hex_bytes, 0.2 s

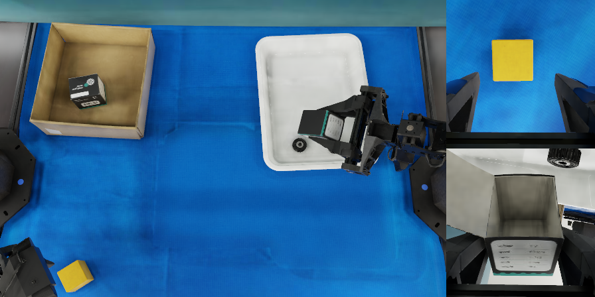R 176 714 266, -81 49 33, -26 20 -94, 47. L -286 716 -13, 35 91 22, 53 0 -85, 61. Camera 801, -1 95 30, 100 1 0

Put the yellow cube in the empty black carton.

7EF7EC7F98157FD80265280080080080080080025B
